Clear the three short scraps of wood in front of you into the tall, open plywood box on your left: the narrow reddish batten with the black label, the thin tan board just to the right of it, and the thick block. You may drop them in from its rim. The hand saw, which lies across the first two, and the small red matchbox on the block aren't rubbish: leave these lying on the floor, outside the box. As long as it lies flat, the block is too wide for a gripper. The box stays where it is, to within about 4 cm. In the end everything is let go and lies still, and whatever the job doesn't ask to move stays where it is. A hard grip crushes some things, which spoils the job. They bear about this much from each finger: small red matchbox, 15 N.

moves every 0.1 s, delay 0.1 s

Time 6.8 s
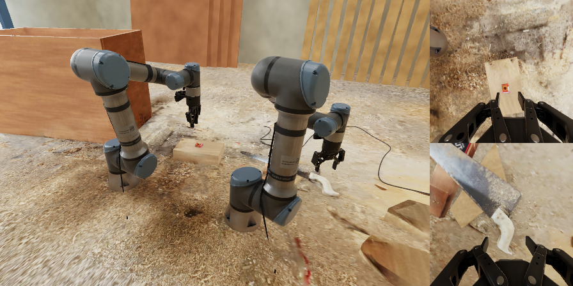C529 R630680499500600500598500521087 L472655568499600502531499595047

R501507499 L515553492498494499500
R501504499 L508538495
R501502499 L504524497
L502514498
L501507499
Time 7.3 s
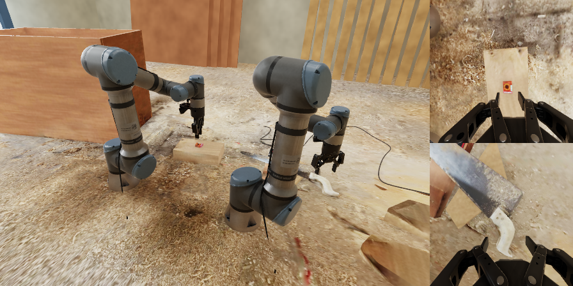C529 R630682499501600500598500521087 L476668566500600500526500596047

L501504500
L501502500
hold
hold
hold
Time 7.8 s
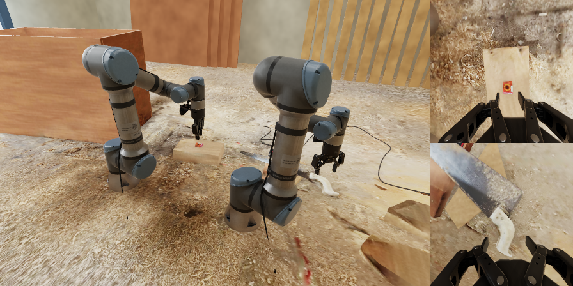C529 R630682499501600500598500521087 L476669566500600500526500596047

hold
R499506499 L500506501
R499512498500501500500 L500512501500499500500
R499523498 L500524501
R499532498 L500533501
R499539499 L499535501
R499543499 L499534501
R499540499 L499524501
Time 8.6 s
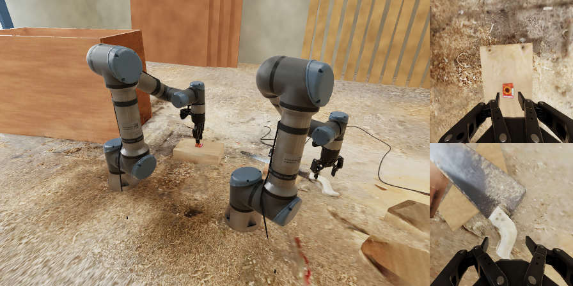C529 R630690498501600500598500521087 L476677567500600500526500597047

R499536500 L499516501
R500525500 L499508500
R500516500 L500504500
R500509500
R500505500
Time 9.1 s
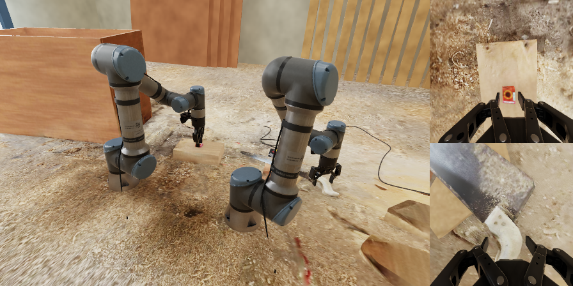C529 R630698498501600500598500521087 L476681567500600500526500597047

R500503500
hold
hold
hold
hold
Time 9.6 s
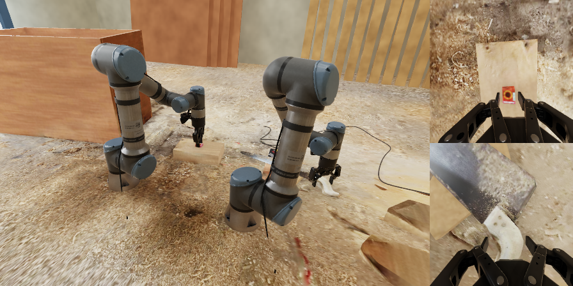C529 R630699498501600500598500520087 L476681567500600500525500597047

hold
R500499500500500500460 L499500500500499500481
R500499500500500500460 L499500500500499500481
R500499500500500500460 L500500500500499500481
L500499500
R500498500500500500460 L500499501500500500489
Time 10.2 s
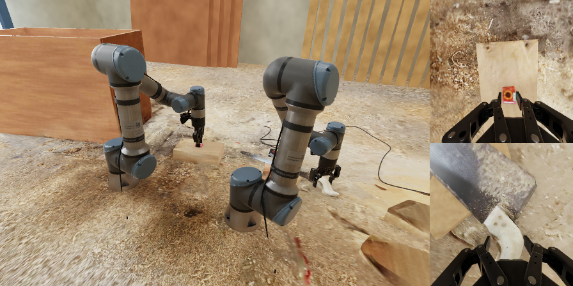C529 R630699498500600500598500520065 L476681567500600500525500597028

R500499500500500500460
R500494500500500500460 L500492501
R500490501501500500460 L500485501
R500485501 L500478501
R500482501 L500473500
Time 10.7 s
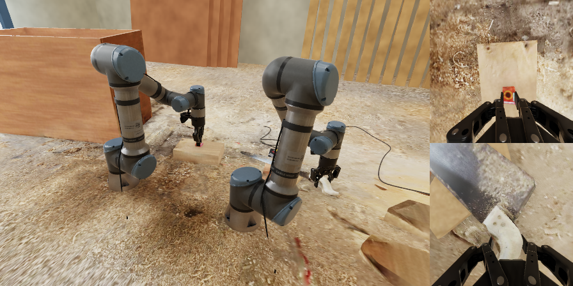C529 R629698498500600500598500520064 L476679567500600500525500597028

R500486501 L500478500
R501490500 L500484500
R501494500 L501491500
R501497500 L501495500
L501498500
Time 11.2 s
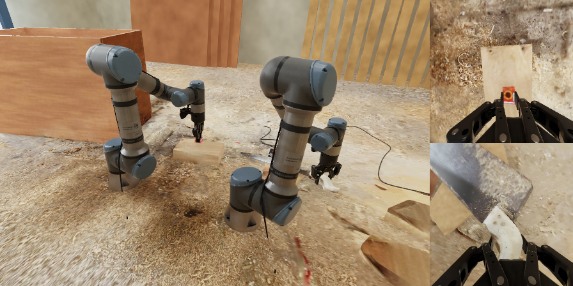C529 R630694498500600500598500520064 L476673567500600500525500597028

hold
hold
hold
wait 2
L500502500
L499502500
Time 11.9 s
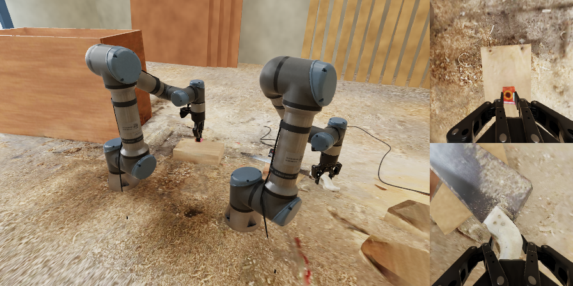C529 R630694498500600500598500520064 L476673567500600500525500597028

hold
hold
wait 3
R497500491499504500490 L501499511
R494500482499508500490 L501499521
R488500464499515500490 L503499548
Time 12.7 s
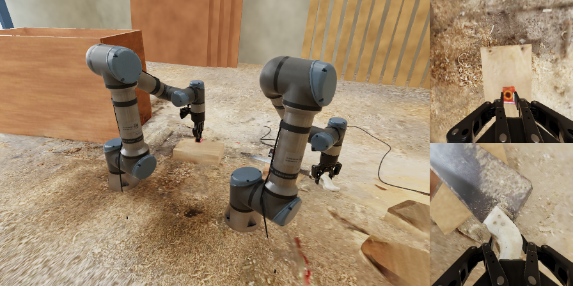C529 R629694498500600500598500519064 L476673568500600500525500597028

R484500448500522500490 L505499573
R481500436500526500490 L506500595
R479500429500529500490 L506500610
R478500425500531500490 L506500619
R477500424500532500490 L506500623
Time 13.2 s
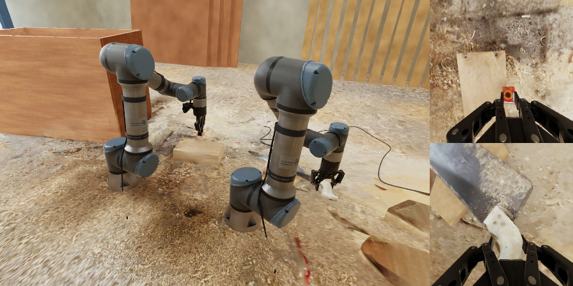C529 R624694480500600500600500495063 L478673593500600500525500597028

R480501428500534500490 L506500625
R483501432500536500490 L507500626
R488502445500538500490 L506507621
R493503457500539500490 L506513615
R498503471500540500490 L504532590
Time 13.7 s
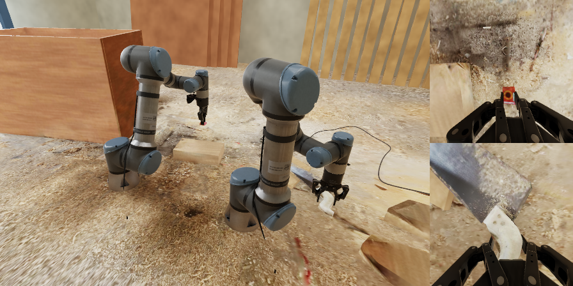C529 R620694461500600500591500459063 L479674630500600500525500597028

R503504480500540500490 L503549566
R506504487500540500490 L502557540
R508505491500540500490 L501559523
R508504494500535500490 L501552512
R508504495500530500490 L501545506
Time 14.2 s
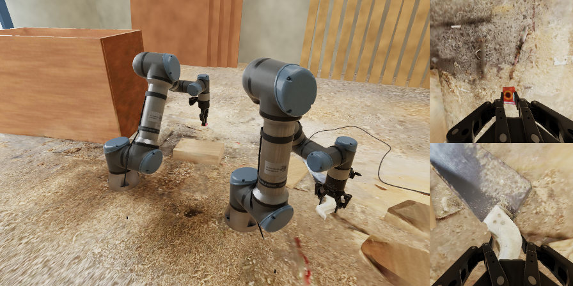C529 R621696456500600500567500425062 L480688646500600500525500597028

R505503497500521500490 L500532502
R504502498500513500490 L500521501
R502501499500508500490 L500511500
R501500499500504500490 L500506500
L500503500
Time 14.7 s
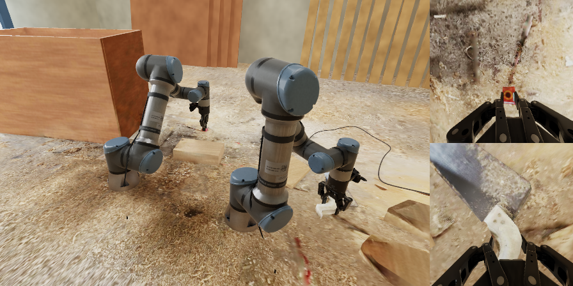C529 R622696455500600500553500415062 L480696647500600500525500597028

hold
hold
hold
hold
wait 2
R500500500500500500526 L501499500500500500540
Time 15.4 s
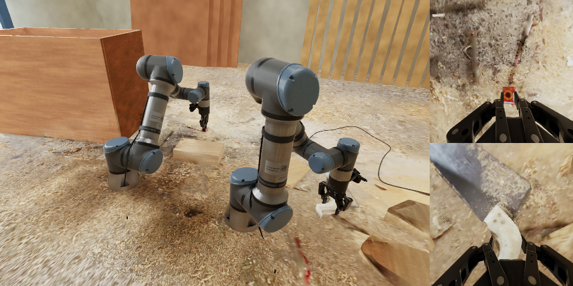C529 R622696455500600500552500414062 L480696647500600500525500597028

R500500500500500500526 L501499500500500500540
R500500500500500500525 L501499500500500500540
R500500500500500500526 L501499500500500500540
R500490500500500500525 L501491500500500500540
R500480500500500500512 L500483500500500500537
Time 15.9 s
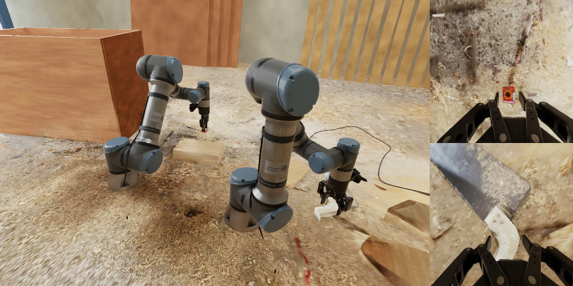C529 R622696455500600500552500414088 L480696647500600500525500597066

R495459506500498501500 L500463495502500500522
R489441512500496503500 L499445490504500499520
R475435527499493505500 L498432478507500498516
R462434540499491506500 L497426467510500497505
R445450557499490508500 L495437445512500497500
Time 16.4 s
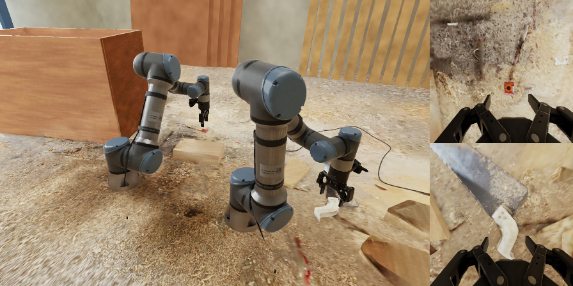C529 R619682459497600499555501416087 L480683644501600503525497597088

R432466569499489508500 L494450427515499496500
R423482578499488509500 L492470411516499496500
R417492584499488509500 L491485399516499496500
R414499586499488509500 L490496393516499496500
R412502587499488509500 L490502389515499496500
